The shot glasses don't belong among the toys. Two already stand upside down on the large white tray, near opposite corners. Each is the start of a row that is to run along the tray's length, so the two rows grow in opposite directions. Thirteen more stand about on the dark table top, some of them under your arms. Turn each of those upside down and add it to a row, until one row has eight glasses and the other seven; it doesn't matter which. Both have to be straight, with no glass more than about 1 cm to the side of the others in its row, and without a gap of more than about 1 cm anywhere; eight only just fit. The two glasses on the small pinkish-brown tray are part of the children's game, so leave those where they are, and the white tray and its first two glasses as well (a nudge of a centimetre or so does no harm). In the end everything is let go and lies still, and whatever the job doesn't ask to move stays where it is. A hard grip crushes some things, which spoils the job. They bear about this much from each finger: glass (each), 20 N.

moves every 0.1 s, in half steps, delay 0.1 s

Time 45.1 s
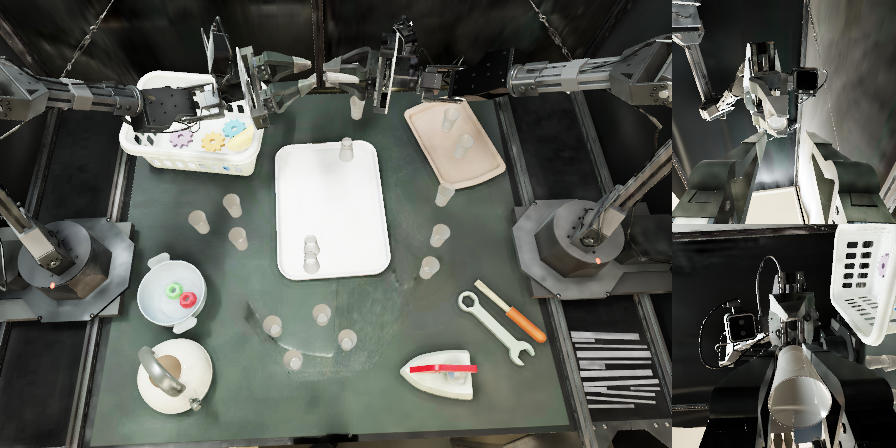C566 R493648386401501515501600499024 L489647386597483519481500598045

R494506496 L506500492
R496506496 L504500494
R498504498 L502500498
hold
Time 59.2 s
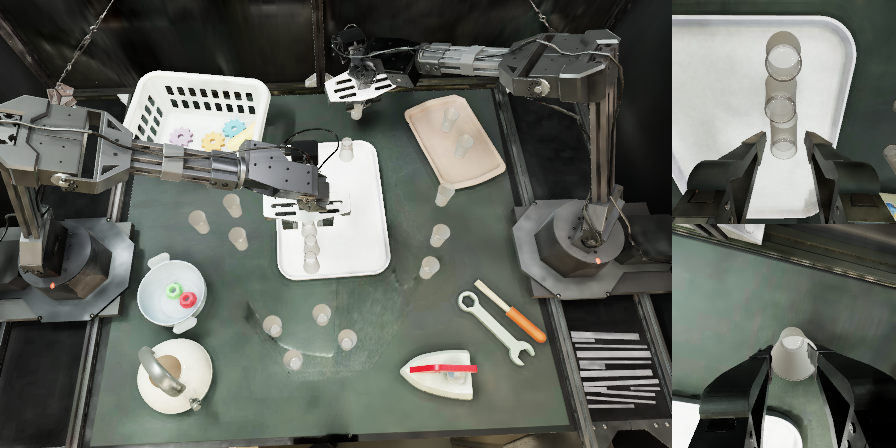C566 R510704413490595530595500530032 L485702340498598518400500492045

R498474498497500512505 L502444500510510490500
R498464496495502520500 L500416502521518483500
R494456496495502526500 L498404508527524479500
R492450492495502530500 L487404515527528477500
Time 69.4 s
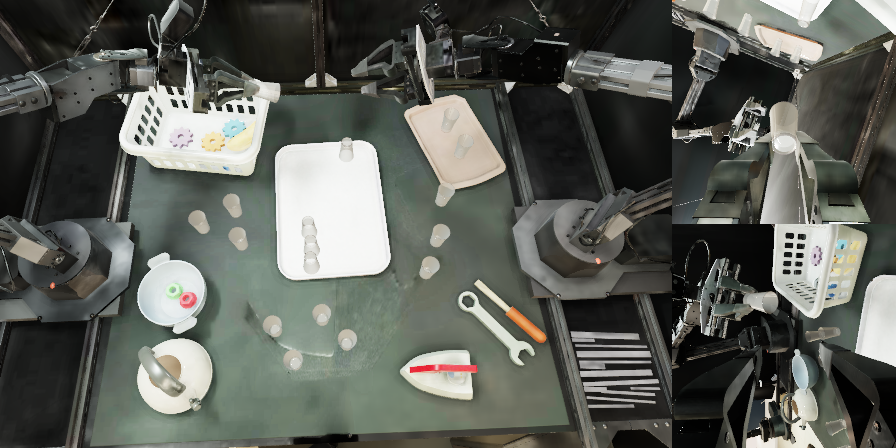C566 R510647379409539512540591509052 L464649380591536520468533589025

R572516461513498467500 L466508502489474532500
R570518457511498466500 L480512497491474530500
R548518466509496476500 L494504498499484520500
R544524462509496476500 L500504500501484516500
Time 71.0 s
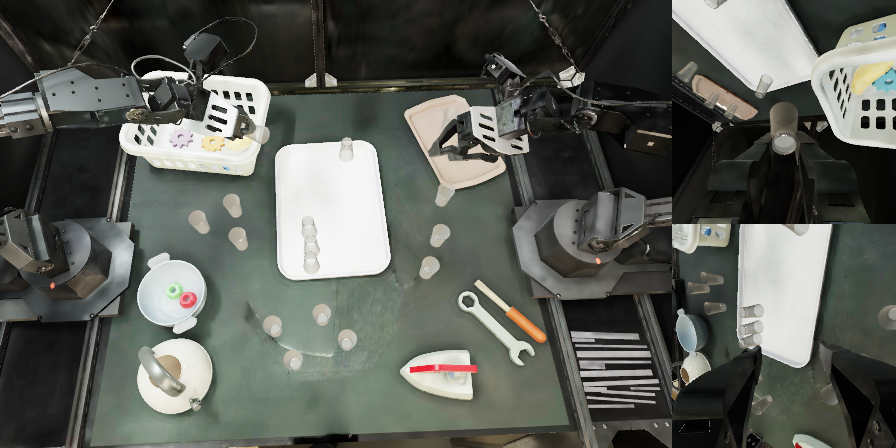C566 R542661349439577518579557523052 L463664368553575539420530552025

R530558459507498472500 L537524482491474516500
R520550465507496478500 L535516486495482512500
R518552465509496474500 L541520480493482514500
R520564465509498470500 L547526478487474513500
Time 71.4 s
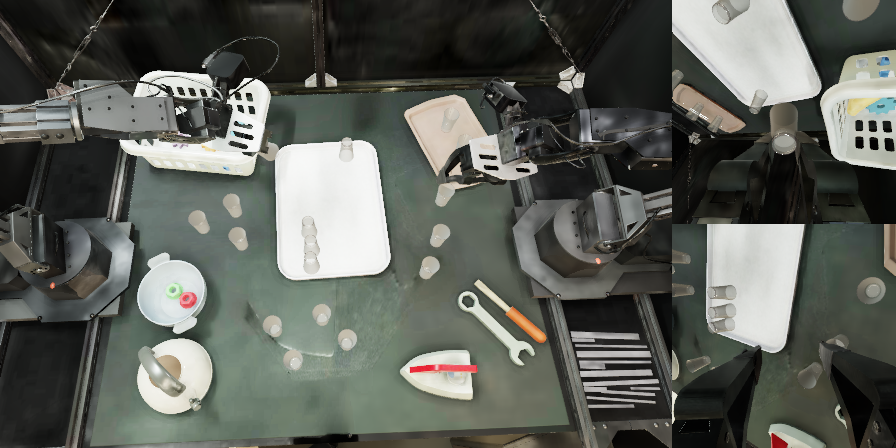C566 R546667343449583520585547523052 L467669364540582541411525538025

R518572455510494464500 L555536470483470517500
R516574459510494462500 L560540467483468519500
R511574466510496462500 L559542469481468519500
R507568474511498466500 L555540472479472517500
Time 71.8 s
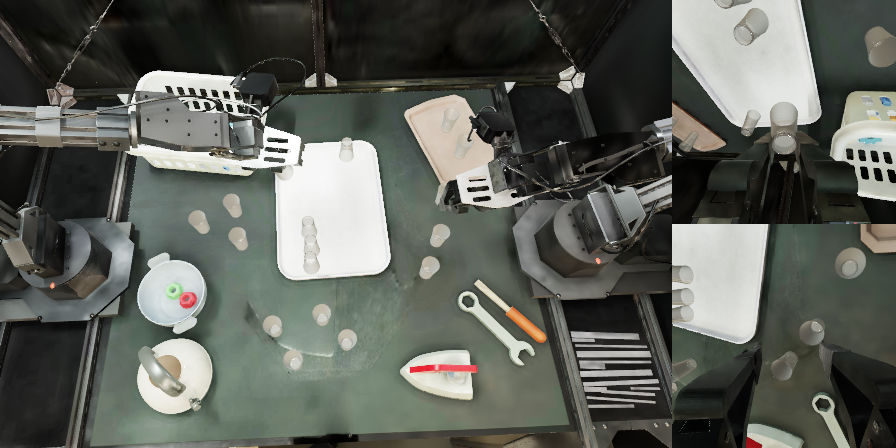C566 R549678335466591522592527527052 L476677356521591536403515517025

R503546484509498478500 L539524488486480509500
R499538488507498480500 L532520493488482507500
R496532490505498482500 L530522495488482507500
R496532492505500482500 L530520495488482507500
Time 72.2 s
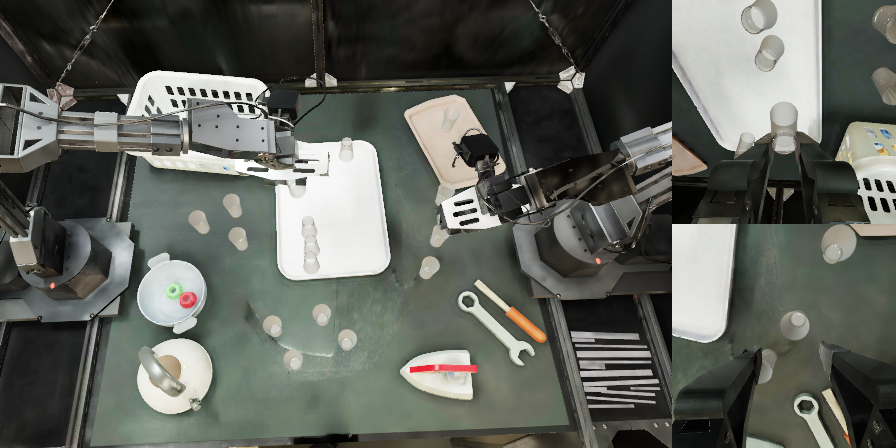C566 R550686333478594526595514529052 L481683353509596528400508505025

R496524492505500486500 L522514501492486506500
R496522494505500488500 L518510505494488504500
R494520494502500492500 L514510507494490504500
R494520496502500494500 L512510509496490502500
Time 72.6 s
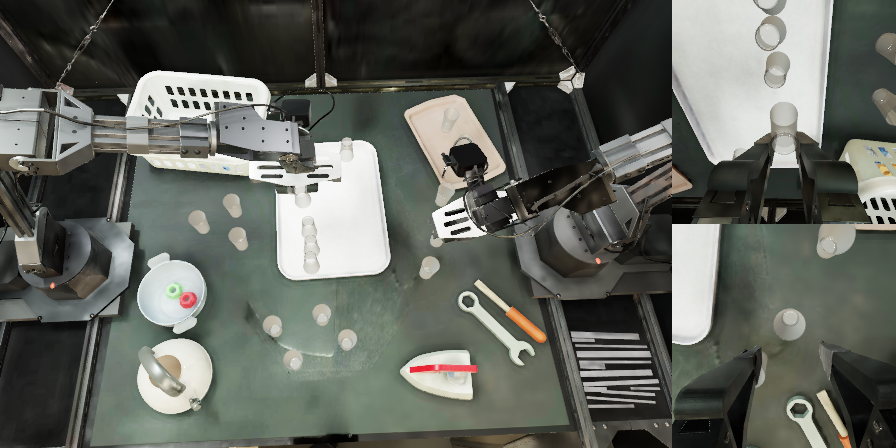C566 R551689332486595528595506530052 L483687350502598521400502499025

R496520498502500494500 L511510513496490502500
R496520496502500494500 L511508515496490502500
R494518496502500494500 L509506514496490502500
R492514496 L509502516498492500500
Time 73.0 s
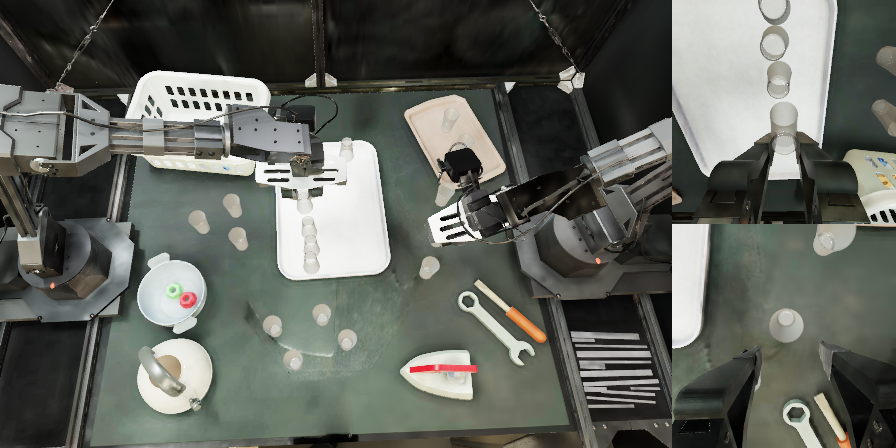C566 R551692332490595529595501530052 L484690349498598517400499496025

R494510498 L507498518500494498500
R494504498 L507494518502494496500
R496504498 L505492518504494496500
R496504498 L507492518504496496500
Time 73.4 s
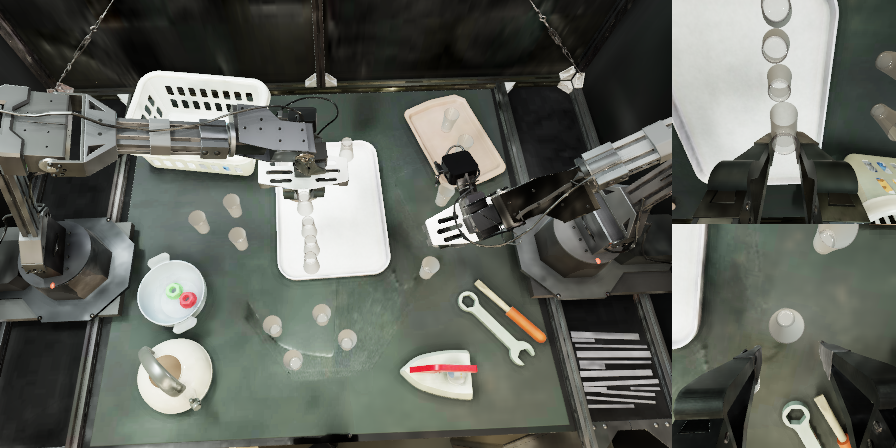C566 R551693331490595529595501530052 L484691349497599516400498494025

R496504498 L507492518504496496500
R496502500 L503494516
R496502500 L502496510
L502498506
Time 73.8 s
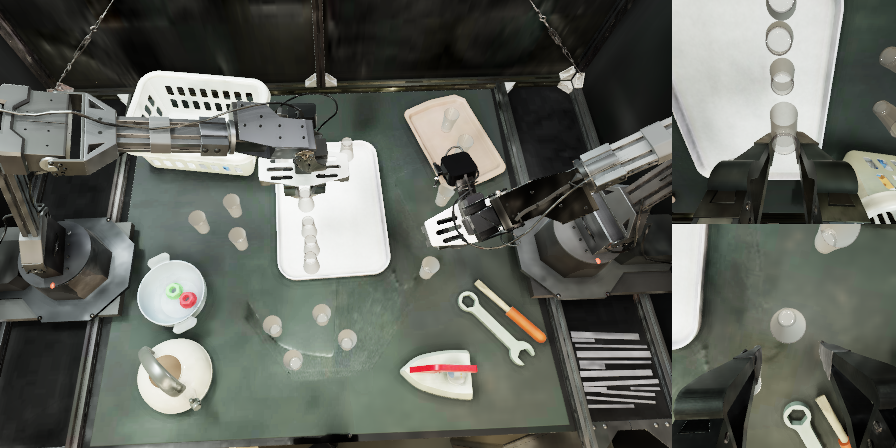C566 R550693331490595529596501530052 L484690351498598517400499493025

hold
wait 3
R498508502 L502528500
R498514504 L502550500
R500512504 L498546500
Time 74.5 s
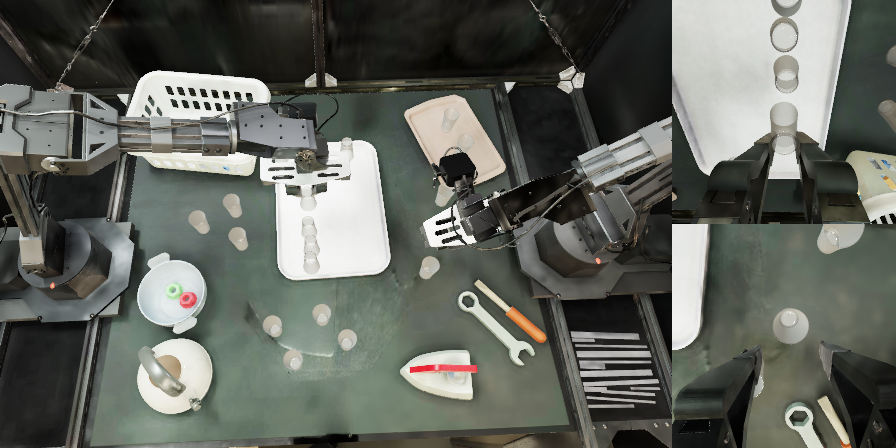C566 R549694331490595529595501530052 L486693352500598518400501492025

R504518508 L494544498
R506524510 L492544496
R507532514 L492538496
R509534518 L490528496
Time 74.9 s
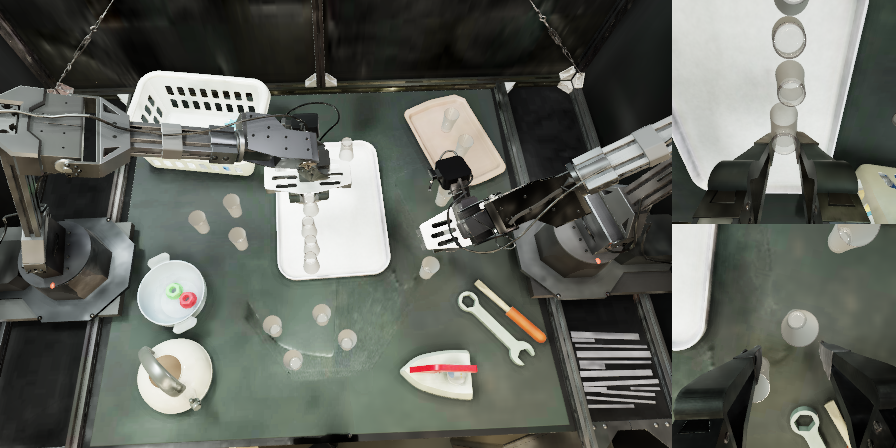C566 R548696331488595528595502531052 L486699352500598518400501492025

R509526514 L490518498
R511524515 L490512496
R509524514 L490510494
R511526515 L490510494
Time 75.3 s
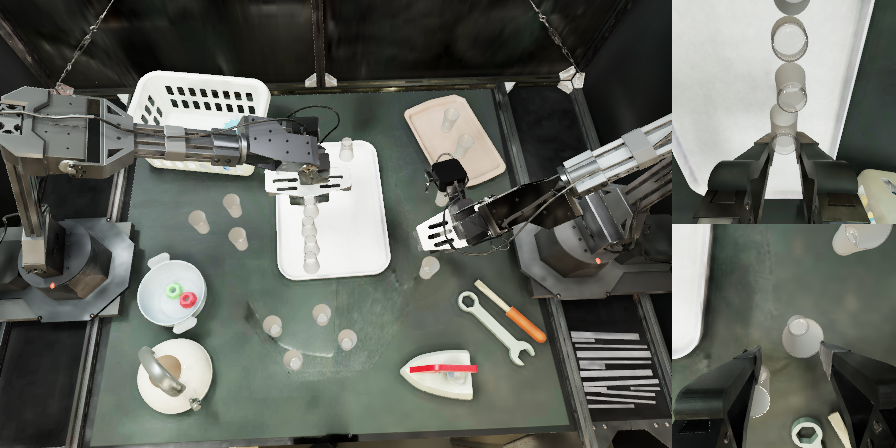C566 R547700332488595528595502531052 L486700352500598518400501492025

R511520513 L490510494
R511518513 L492510492
R513520513 L492510490
R513522515 L491510488
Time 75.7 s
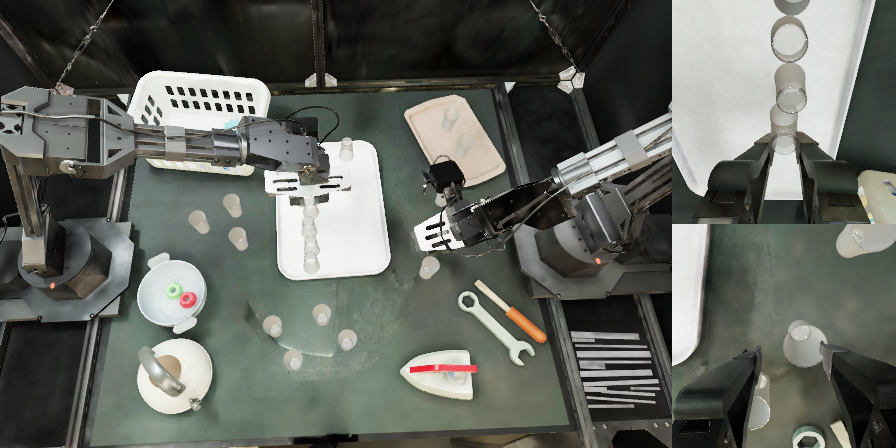C566 R547702333488595529595503531052 L486701352499598518400501491025

R513516513 L490510490
R514512511 L492508490
R514508509 L492508490
R514508509 L492508490
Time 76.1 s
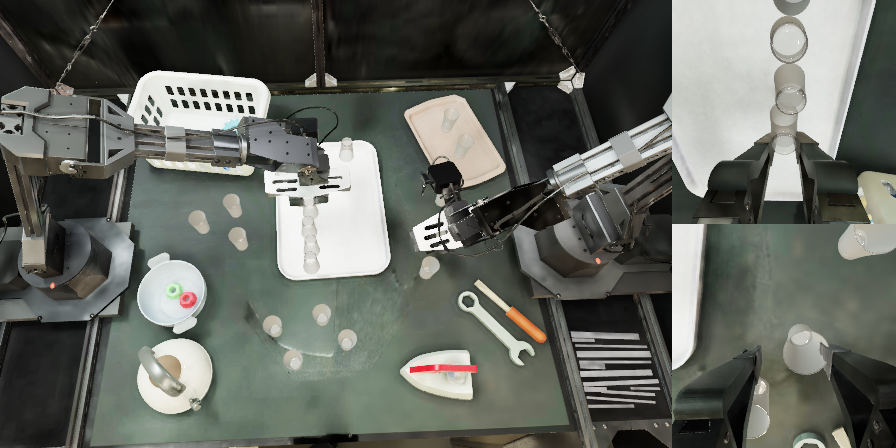C566 R547703333488595529595502531052 L485701351499598518400501491025

R514508509 L494506492
R514506509 L498502494
R510504506 L498502494
R508504504
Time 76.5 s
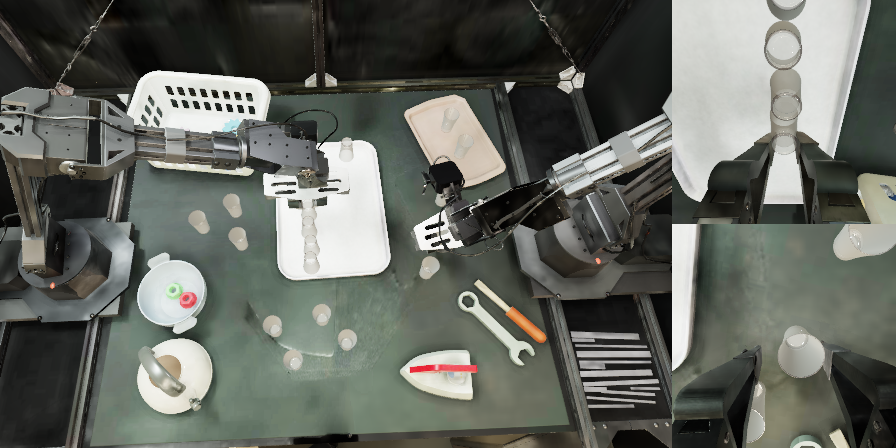C566 R548704334489595529595501530052 L485702350498598518400500492025

R506502502
hold
hold
hold
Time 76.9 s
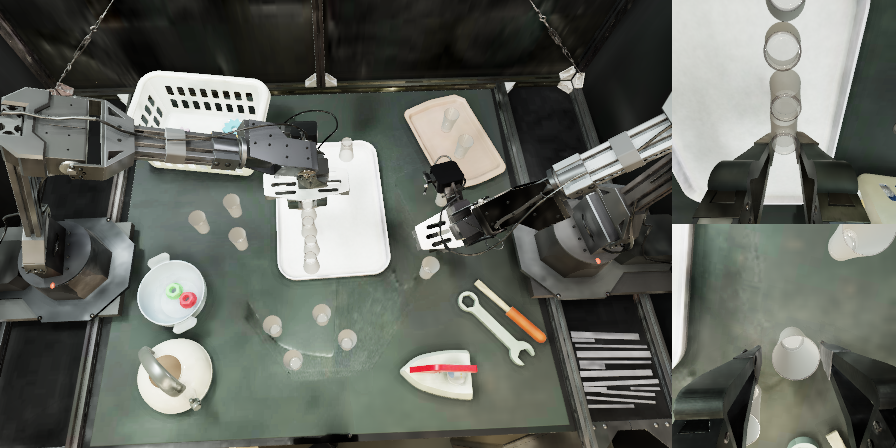C566 R549704334490595529595501530052 L485702350498598518400500492025

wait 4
R498498500500498500495 L500500498498500500521
R500500500500498498495 L500500500498500500521
R498500500500498500490 L502498502500500500513
R498500500500498500490
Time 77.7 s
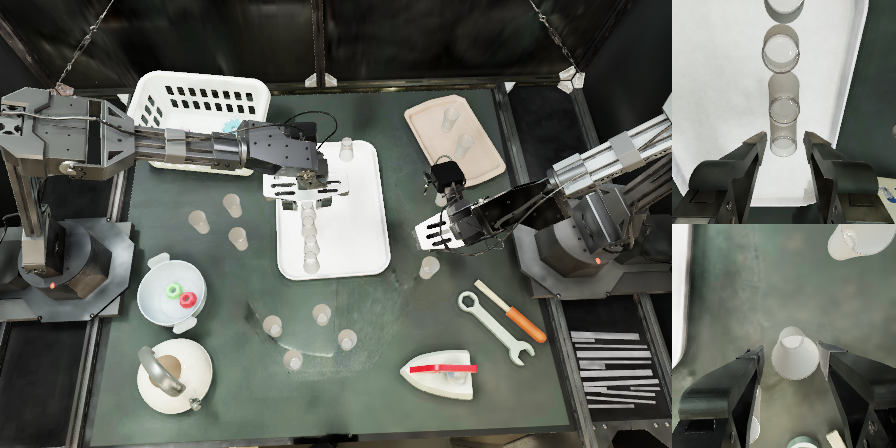C566 R549704334490595529595501530044 L485702350498598517400499492045

R500500500500500500490
R500500500500498500490 L502498504
R498498500500498500490 L504498502
R500500500500500500490
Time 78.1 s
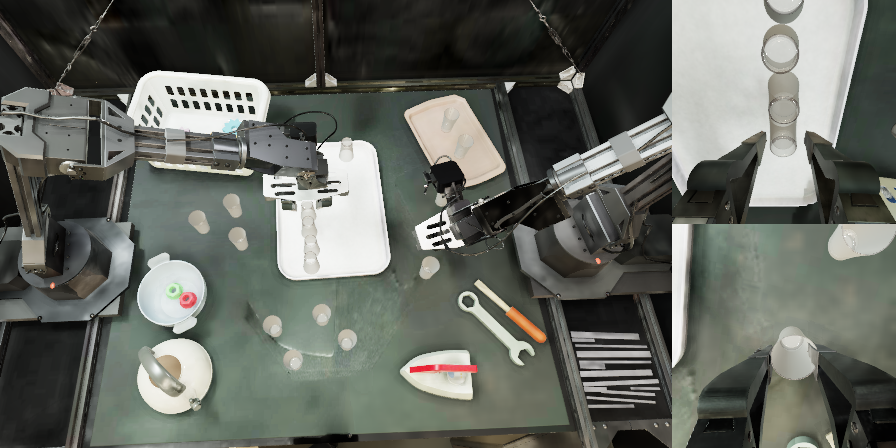C566 R549704334490595529595501530032 L485702350498598517400499492045

R500500500500500500490 L502498502
R498500500500500500495 L504498502
R500500500500500500495 L504498502
R498486502500502506495 L502470502506506494500
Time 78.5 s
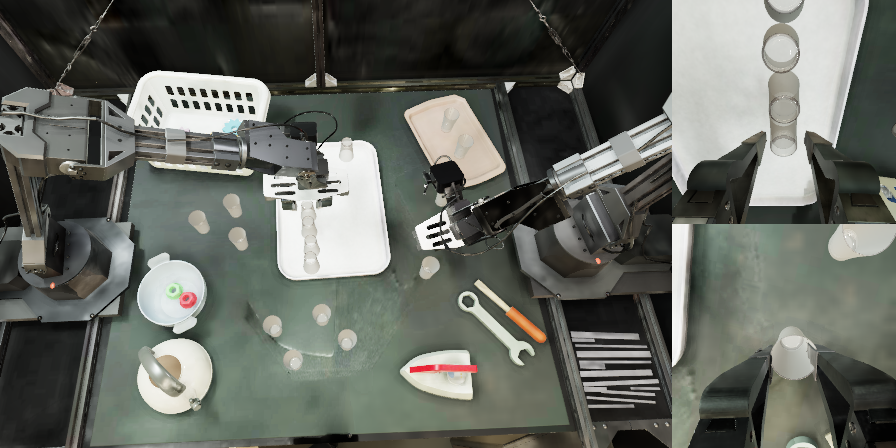C566 R549704334490595529595501530032 L485702350498598517400500492045

R496472502497502514505 L500440500513512489500
R492464506495502522500 L498416502521520483500
R491462512495502526500 L494406504525526479500
R494476508495500518500 L492438504519518485500
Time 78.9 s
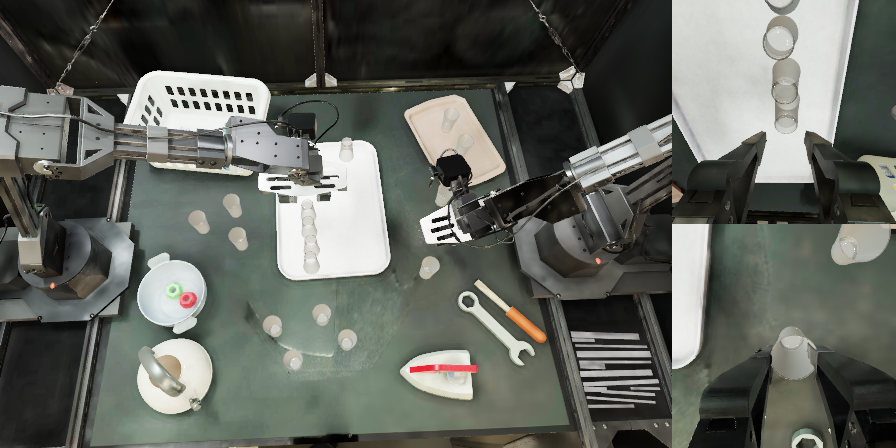C566 R547699335479594527595512529032 L485691351508596527400508502045

R489472512495500520500 L481440511519520485500
R485464515495500524500 L471432519523524483500
R477452523493502528500 L461416528525530479500
R473446527493502530500 L453416532525534479500
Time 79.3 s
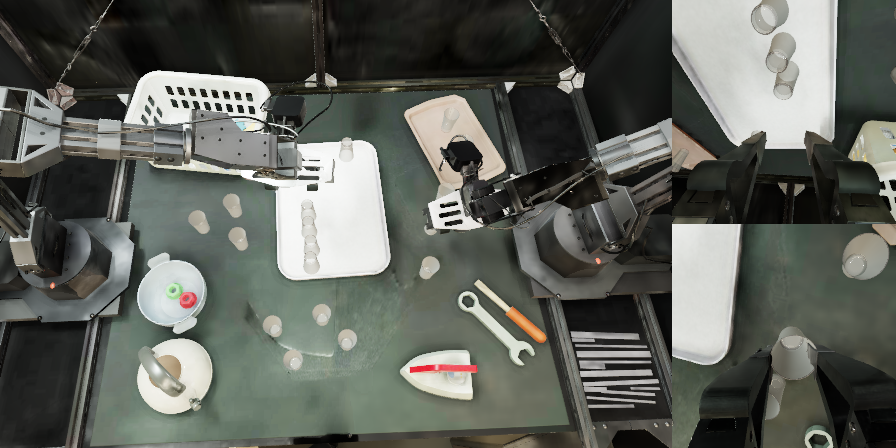C566 R544692338466591524592527528032 L482679354522590537403517518045

R467444533493502530500 L446422540525534479500
R462444534493502532500 L442426551523532477500
R454440540493502532500 L439430557521532479500
R448436542491502534500 L439434559521532479500
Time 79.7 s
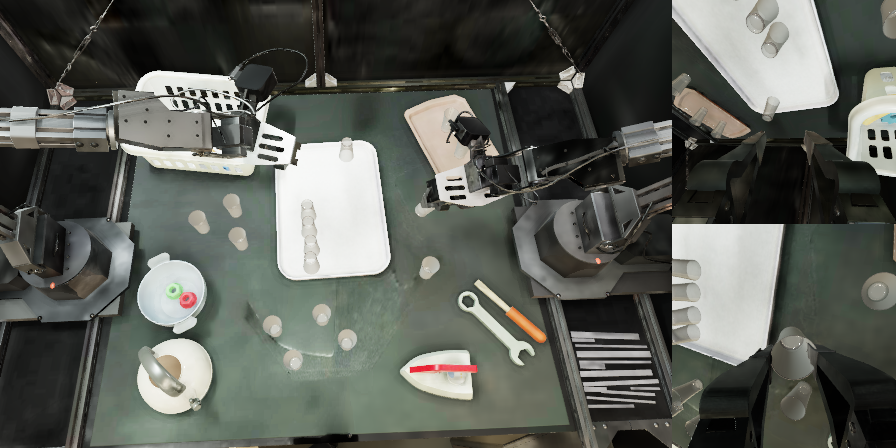C566 R539683344451585520586544526032 L473665361543580541413525542045

R442432547491504534500 L445440556519532479500
R436430551490504536500 L450448552517530479500
R436432551492504534500 L460460544513526481500
R438436551493504532500 L466472541509520480500
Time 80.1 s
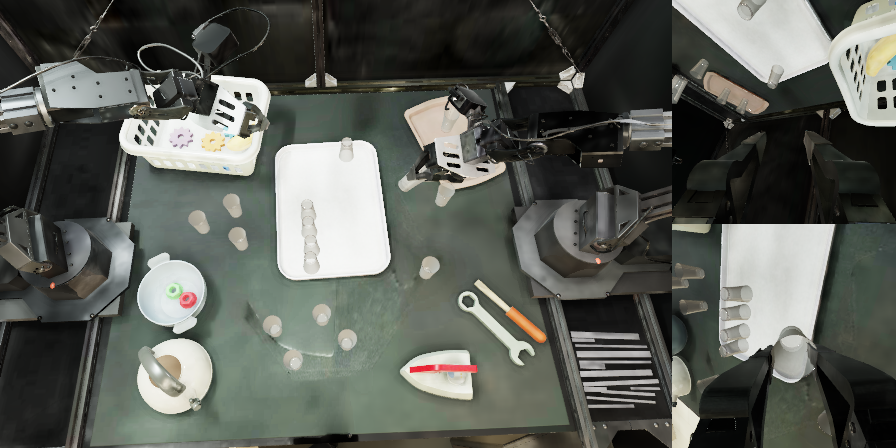C566 R531672353436575517576560523032 L465654370561569539428527564045

R452452538493504524500 L479486525503512486500
R452452540493504524500 L483490523501510486500
R446446542493504526500 L485490523503514486500
R454452538495504522500 L487492523503508488500
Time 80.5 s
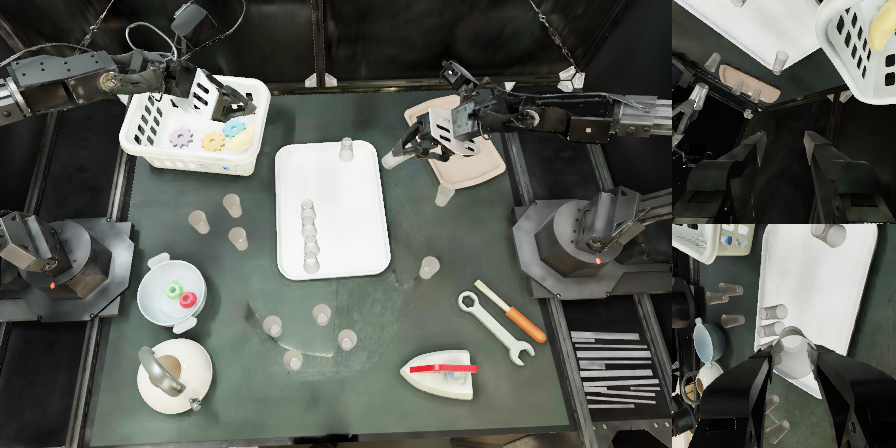C566 R524665359427567515568570521032 L462651374570563533439529574045

R452452540493506524500 L487496525501506486500
R448446546493504528500 L489494524505514484500
R458454540495504522500 L489498522501508486500
R456454544493506524500 L489500526501508482500
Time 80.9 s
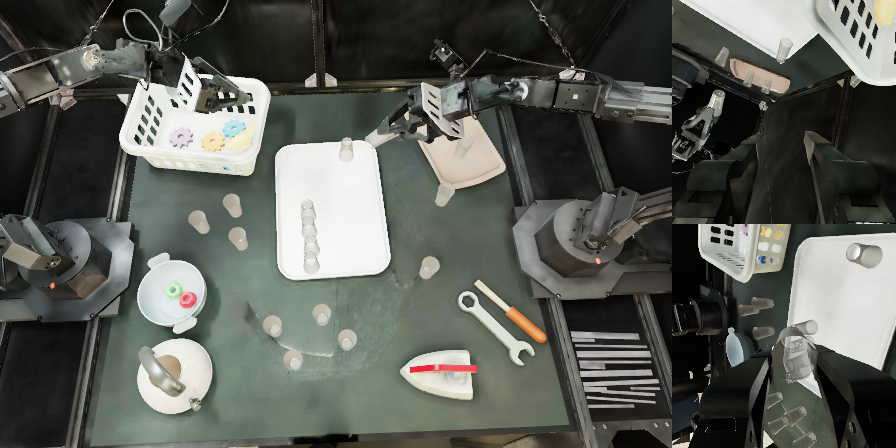C566 R517659366420558515560578517032 L460648378578555530448529580045

R446452548493504528500 L495504524505518478500
R458462536495504522500 L495508522501510484500
R460462538493504524500 L505508522501508478500
R454460540493502530500 L517510517507516474500
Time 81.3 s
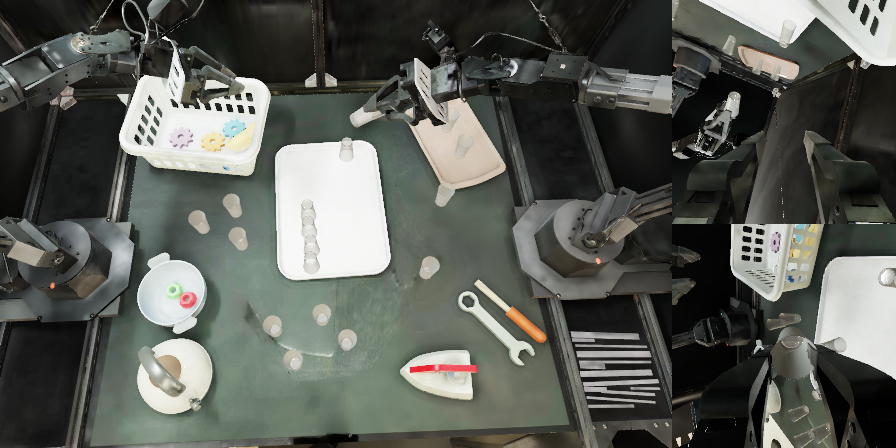C566 R511655372414549514550585514032 L460647380586544524461528588045

R450460546491502534500 L531512517511514466500
R452464548488504536500 L543508516512508462500
R456468542490504536500 L560506511514502463500
R460472538490504536500 L570506507516498463500
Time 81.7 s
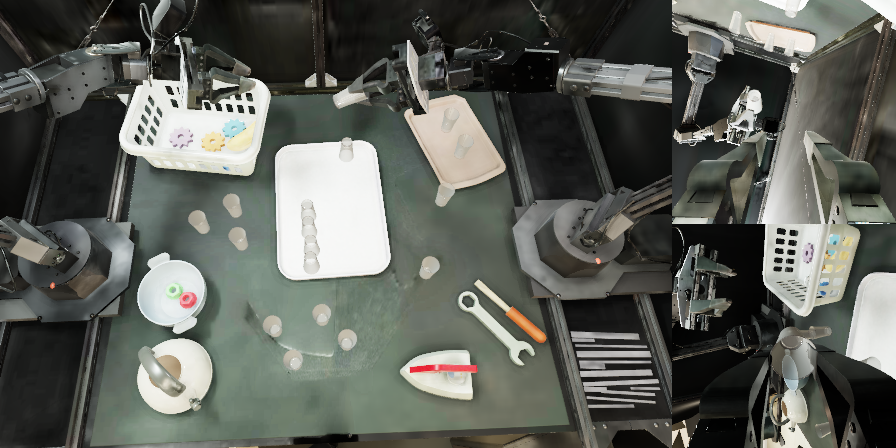C566 R504652379407533513534593510032 L467646383595522521474520594046

R467476533490504538500 L574506503518496463500
R471478529490504536500 L568508503518494465500
R481480519493502526500 L542508506509494476500
R483484515495502526500 L534510506511498478500
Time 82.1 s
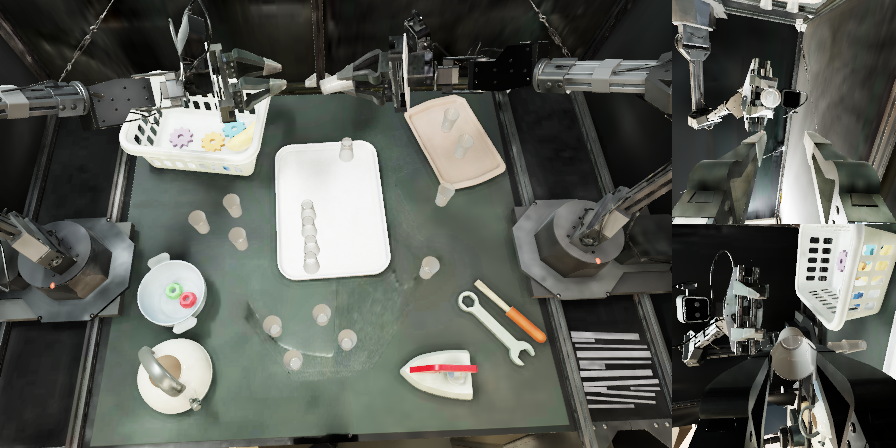C566 R499650384402517513518598504032 L479646383597500523477510597045

R481484513495502528500 L532508507517502477500
R486486509497502522500 L526504505515502481500
R486490503497502514500 L524498505509502486500
R482492499500500510500 L524498509504502490500
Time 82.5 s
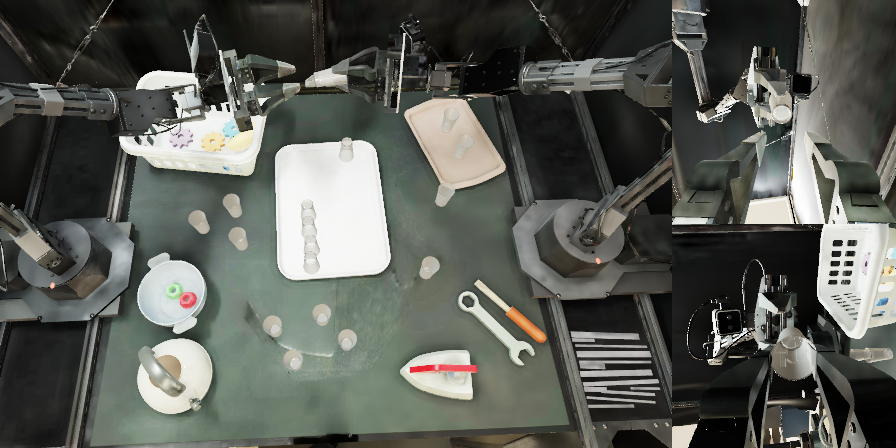C566 R497649386401506514506600501032 L484647383597489521479503598045

R480492495500498508500 L524500507504502492500
R478486491502498508500 L520500507504502494500
R476482489504498508500 L518500507
R476482489504498508500 L518500505502502496500
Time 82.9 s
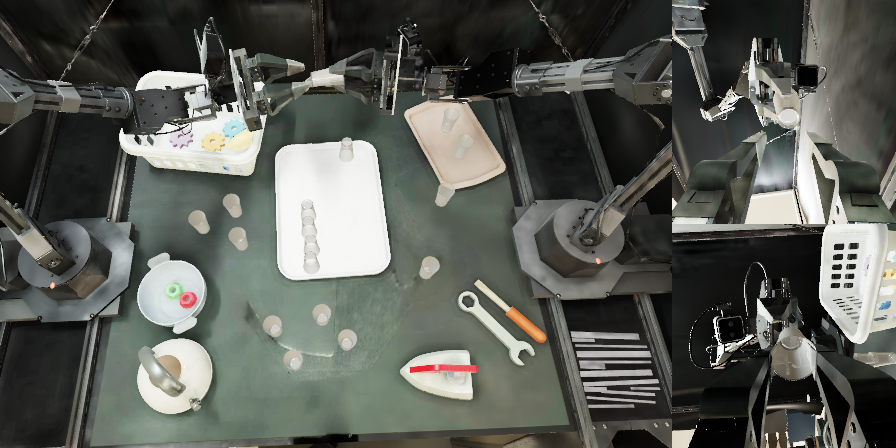C566 R495651386401505515505600499032 L487647384597485519481501598045

R478482491502498508500 L518502505502502494500
R480480491502496508500 L514500505
R484480491504496506500 L508500502
R486480491504498506500 L504500502
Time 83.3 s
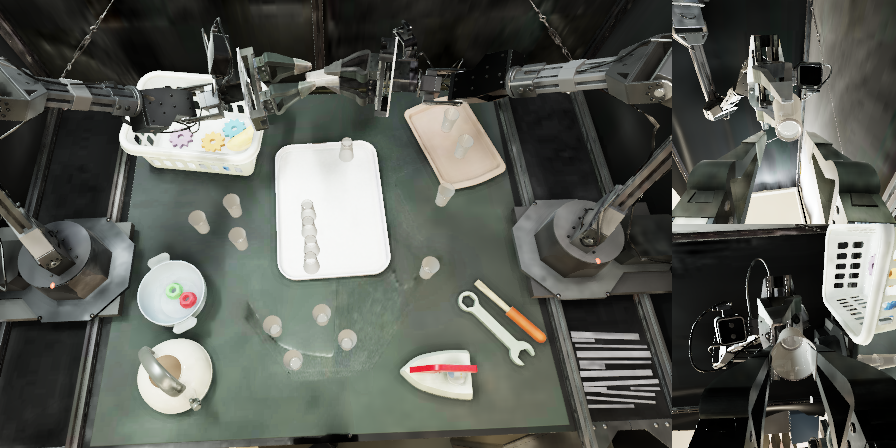C566 R493651386401503515503600499032 L490647384597483517483499598046

R488480491504498506500
R490482494504498506500 L500498504
R490482492504496504500 L500498506
R492486492
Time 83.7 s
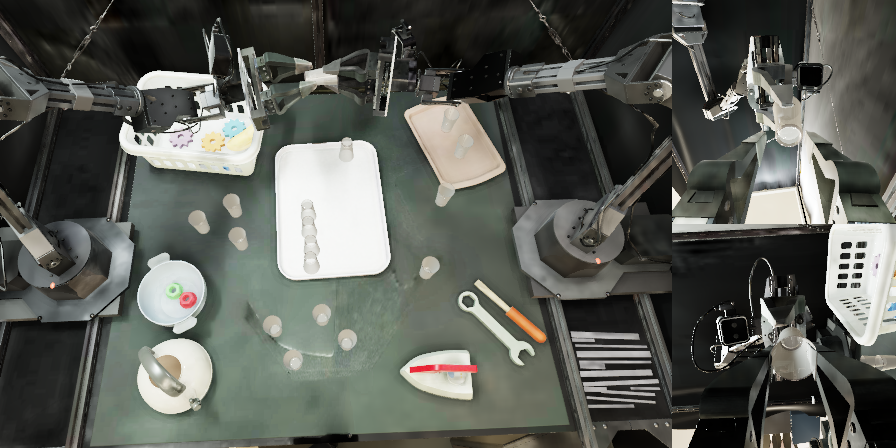C566 R493649386401502515502600500032 L490647385597483518482500598045

R496492496
R498494498
R498496498
hold
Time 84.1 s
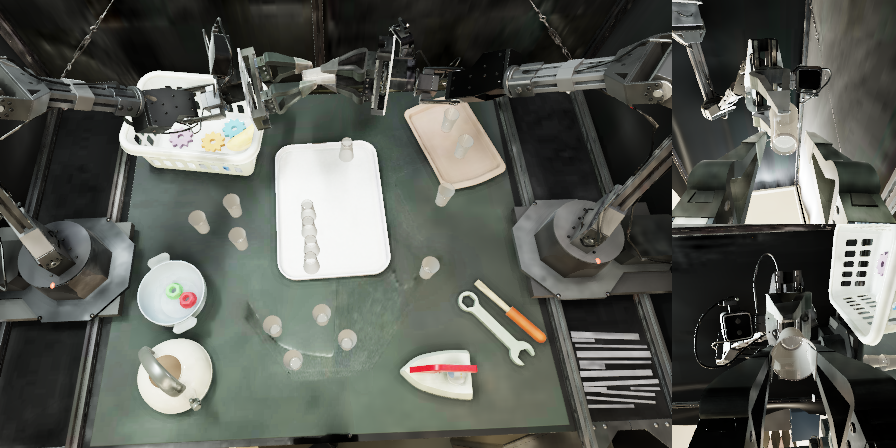C566 R492648385401501514501600500032 L490647385597482518482500598046

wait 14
L500500500500500500495
L498498502500500500495
L500500500500500500490
L500500500500500500490
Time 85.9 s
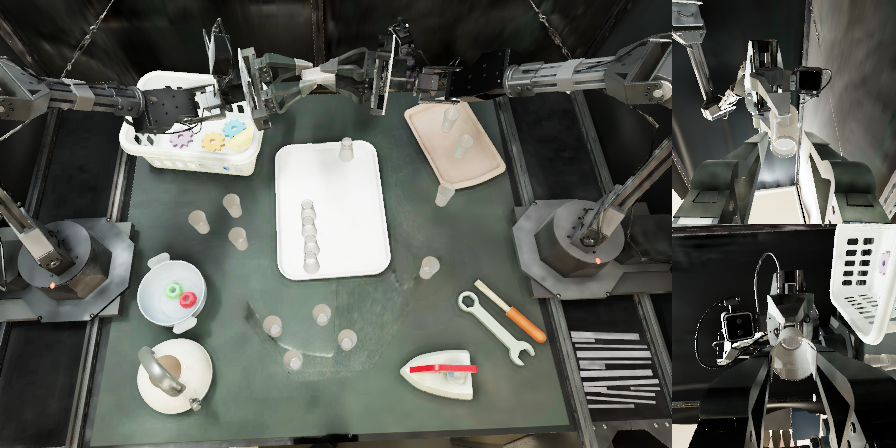C566 R492648385401501514501600500032 L490647385597482518482500598038

L498500500502500500490
L498500500502500500490
L500498500500500500490
L500498500500500500490
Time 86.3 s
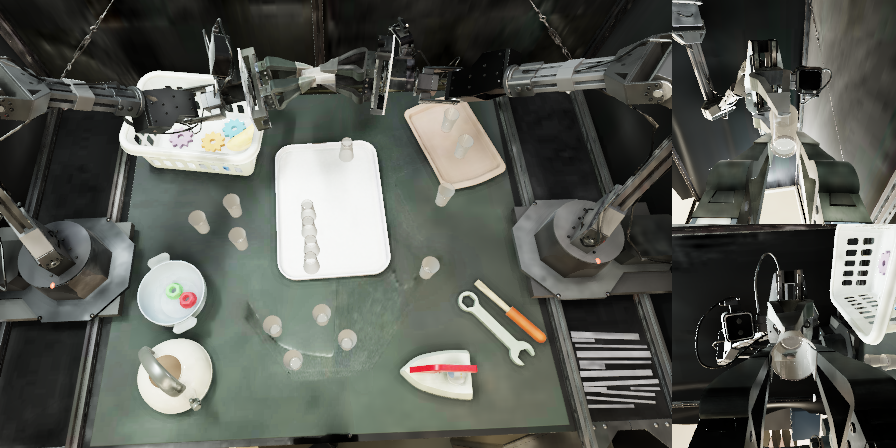C566 R492648385401501514501600500032 L490647385597482518482500598026

L500500500500500500490
L500500502500500500495
L500502500500500500495
L500502500500500500495
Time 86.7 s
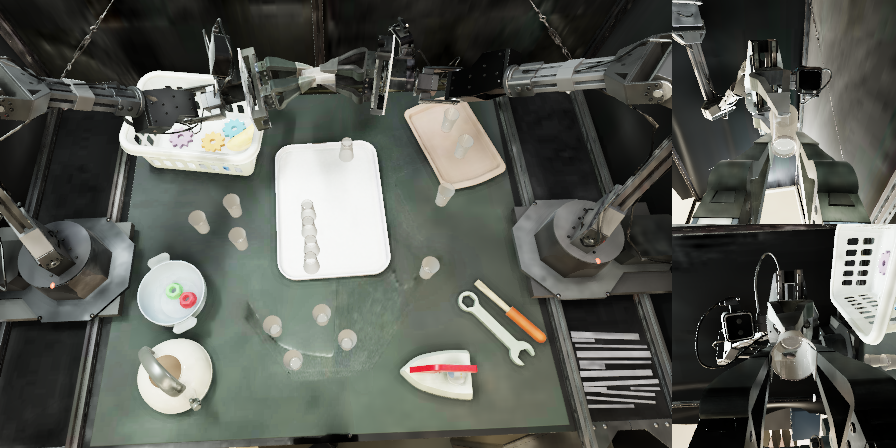C566 R492648385401501514501600500032 L490647385597482518482500598025

L500500502500500500505
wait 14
R500500500500500500521 L498500500
R502502500500500500521
R518502503500502494513 L474500495494496504500
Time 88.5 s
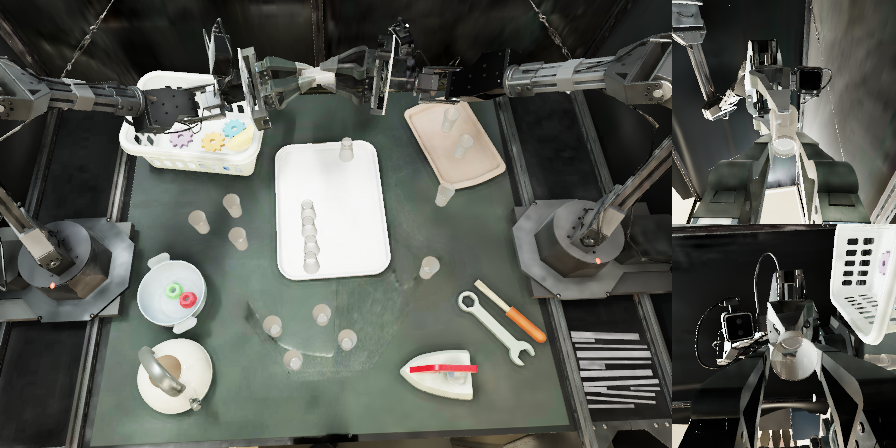C566 R492648385401501514501600500050 L490647385597482518482499598025

R536500506500502490500 L450500492490492508500
R534506508499502478500 L442498493479490515500
R526512511497504468500 L446498500471488523500
R516514507500500464500 L444502500469492529500
